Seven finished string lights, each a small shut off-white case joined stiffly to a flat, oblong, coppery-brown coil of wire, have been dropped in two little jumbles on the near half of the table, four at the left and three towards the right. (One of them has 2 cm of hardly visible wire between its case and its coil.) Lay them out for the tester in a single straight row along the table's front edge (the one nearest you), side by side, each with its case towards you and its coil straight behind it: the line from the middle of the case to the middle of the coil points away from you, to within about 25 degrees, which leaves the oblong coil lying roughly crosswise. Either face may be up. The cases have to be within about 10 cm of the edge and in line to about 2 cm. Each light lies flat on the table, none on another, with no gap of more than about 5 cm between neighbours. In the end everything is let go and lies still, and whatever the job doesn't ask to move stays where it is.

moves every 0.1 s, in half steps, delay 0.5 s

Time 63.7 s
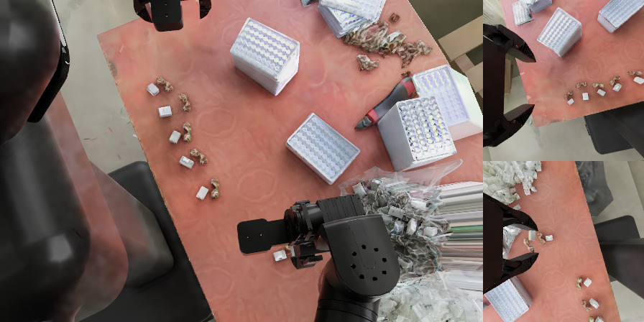C575 R523713270491599495482504598055e511627197 L466702381500600500400500490094e385612389

R459502515499508497500
R427506527499516497500
R410510535500524496500
R391520539501534492500
R386526541500544489500
R385536539502552490500
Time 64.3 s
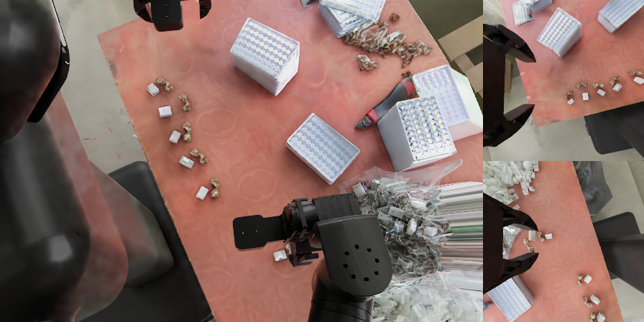C575 R520713271492600494486505599055e508629196 L466702381500600500400500490094e385612389

R398544534503556488500
R420552522502550490500
R439554515503542493500
R470548504502526496500
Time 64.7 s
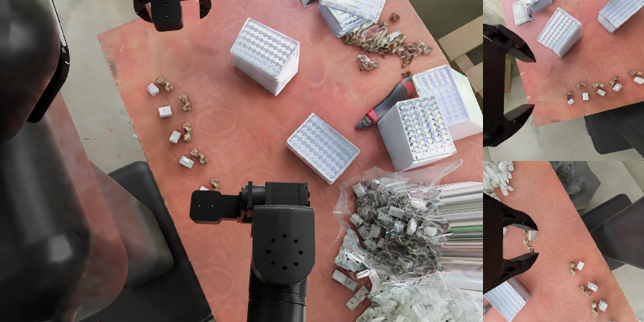C575 R503717279500600495513505599055e496638198 L466702381500600500400500490094e385612389

R480542500500512500500
R496528498
R496520498
R500510500500500500514
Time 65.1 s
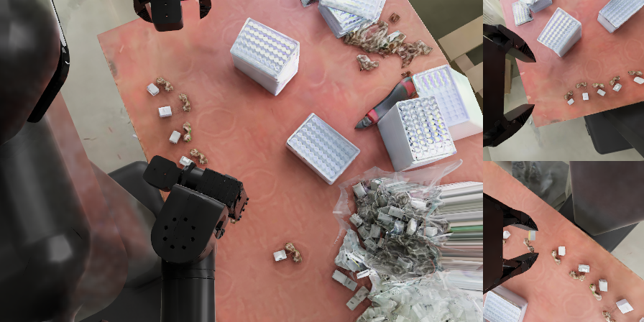C575 R490726285508600497548499588055e478647203 L466702381500600500400500490094e385612389

R497504501499500502513
R497500503500500500510
hold
Re509498500
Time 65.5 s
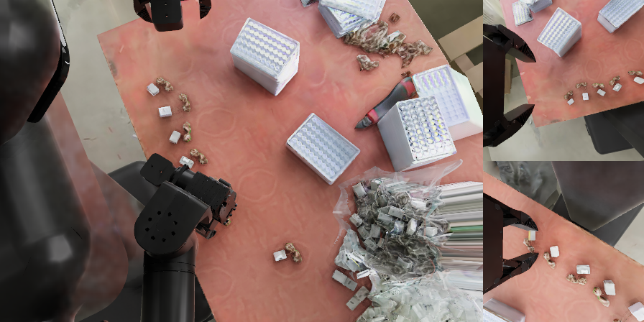C575 R487732284508600496552499585055e473648206 L466702381500600500400500490094e385612389

Re509498500
hold
hold
hold
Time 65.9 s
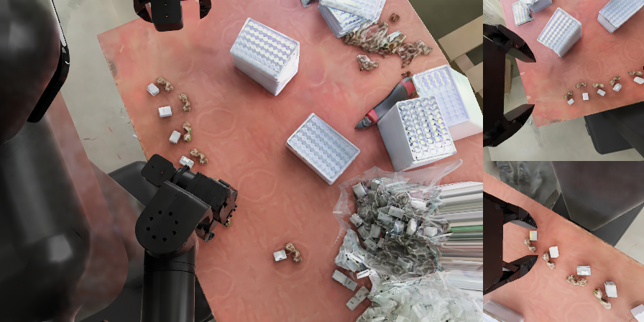C575 R488733284509600496552499585066e473648206 L466702381500600500400500490094e385612389

R500480500499498502500
R500458500501494503500
R529444489503476503494
R556442472501460507494
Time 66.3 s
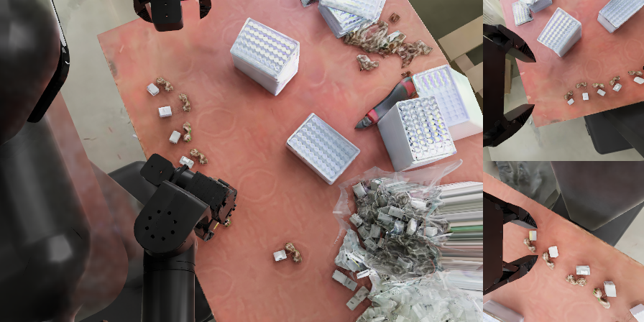C575 R487733285508600496552499585066e475648205 L466702381500600500400500490094e385612389

R592450455502456505487
R606458453505456504487
R605472450503466503487
R596480455502474501487
R575490463502482501487
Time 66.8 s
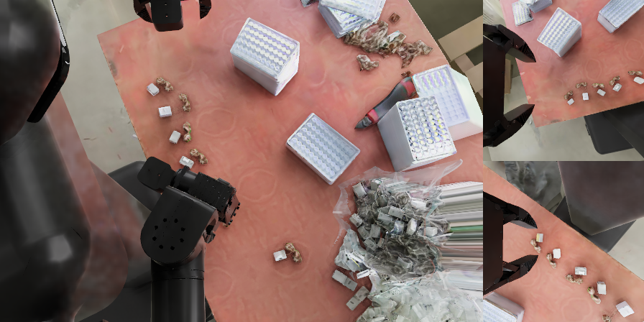C575 R491724281504600497538502593063e482644199 L466702381500600500400500490094e385612389

R561496470500488500487
R532498486501494498487
R513498495501500498491
R500500500500500500495
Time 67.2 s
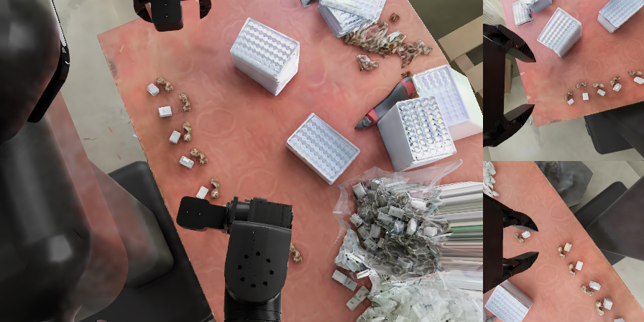C575 R509718271500600500512500599047e498633190 L466702381500600500400500490094e385612389

hold
hold
hold
hold
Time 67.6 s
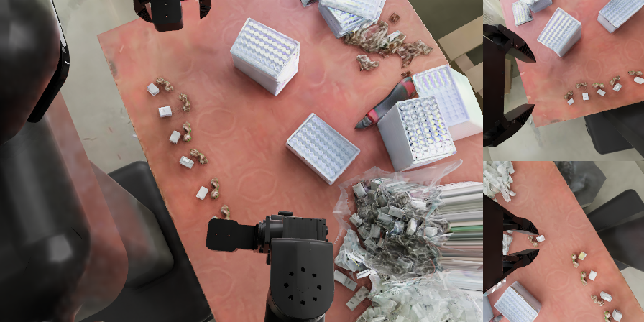C575 R516717268500600500507500600034e502628187 L466702381500600500400500490094e385612389

R502506496500492500500
R505512493500486500500
R508518491500478500500
R509522489498470499500
R509526489498468499500
R508526492501468498500
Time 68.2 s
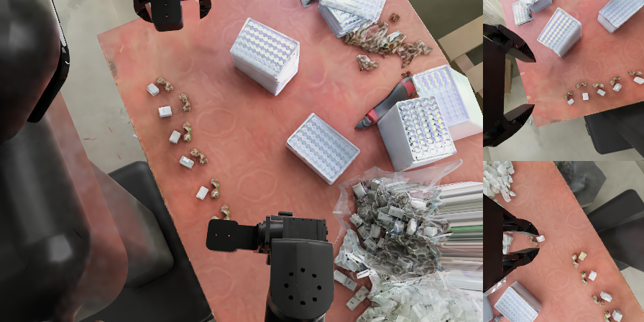C575 R516718267500600500505500600031e503628187 L466702381500600500400500490094e385612389

R506528496501472498500
R503528497500476500500
R502528501500486500500
R503530499
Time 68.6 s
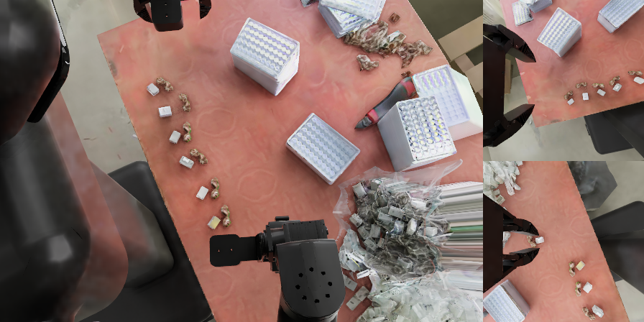C575 R517722265499600500486500599031e505627189 L466702381500600500400500490094e385612389

R498524499
R498516499
R497508501500500500494
R497504501500500500494
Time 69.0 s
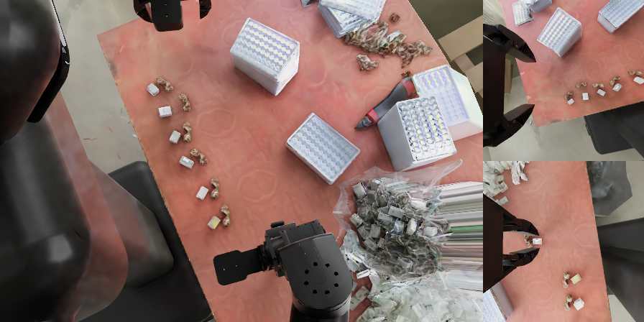C575 R518728265500600501470499595031e508627192 L466702381500600500400500490094e385612389

R497502501500500500487
R497502501500500500487
R498502499500500500487
R498502499500500500489
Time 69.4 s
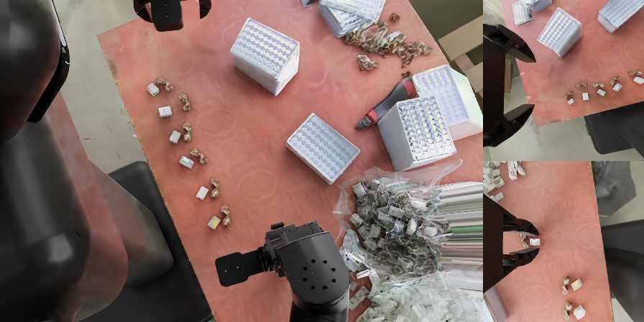C575 R518731265500600501469500595030e507628193 L466702381500600500400500490094e385612389

R498502499500500500490
R498502499500500500494
R498502499500500500494
R498490499500500500494
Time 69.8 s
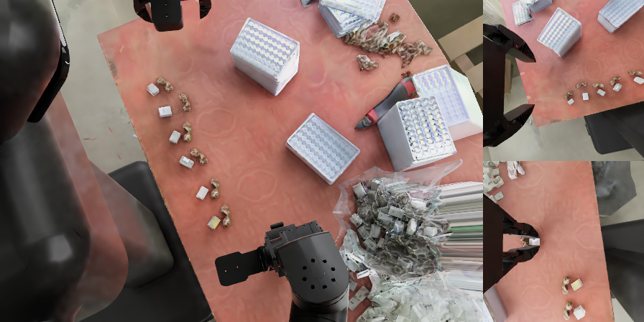C575 R518731265500600501470499595017e507628193 L466702381500600500400500490094e385612389

R498478499500500500504
R497458501500492500500
R497444503500484500500
R491446505500478500500
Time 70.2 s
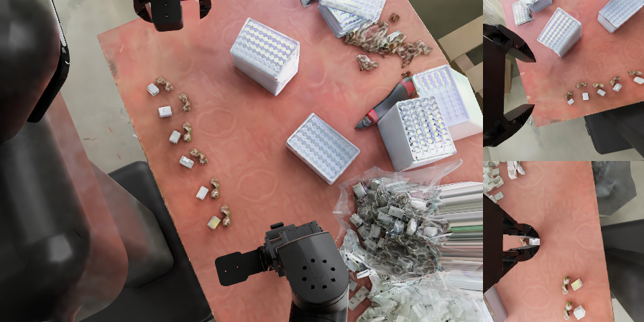C575 R518731265500600501470499595017e507628193 L466702381500600500400500490094e385612389

R487454505501476498500
R478464506501478498500
R472472503500482500500
R484484502502490501500
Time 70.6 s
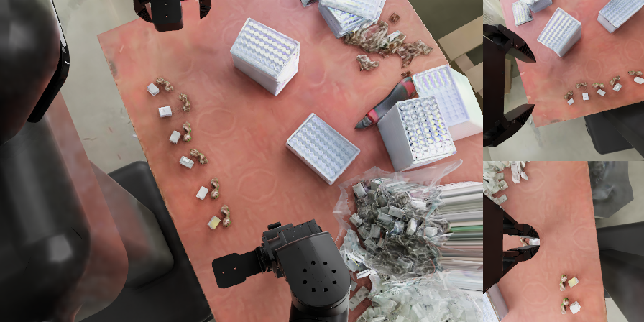C575 R517726264500600500466500594017e508627192 L466702381500600500400500490094e385612389

R496494500
hold
hold
hold
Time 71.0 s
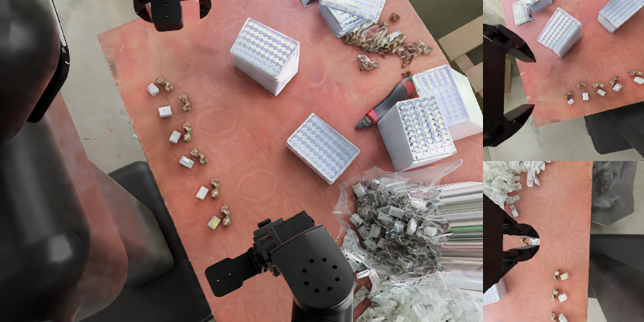C575 R512717265500600500451500587017e510624190 L466702381500600500400500490094e385612389

hold
hold
R479500502
R455500502
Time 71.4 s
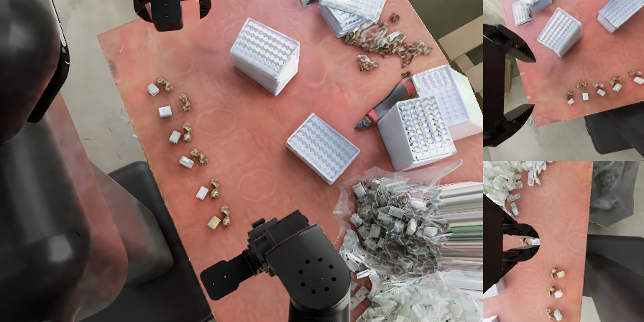C575 R512717265500600501450499586017e510624190 L466702381500600500400500490094e385612389

R420512502
R404522504
R411538504
R430552504
R462552501
R481546498
R498532499
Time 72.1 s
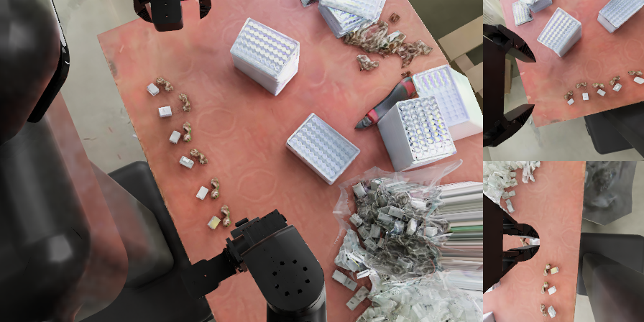C575 R500719266501600501450500587017e506626189 L466702381500600500400500490094e385612389

R496522498
R498512499497500501514
R496506498497500501512
R497500501500500500510
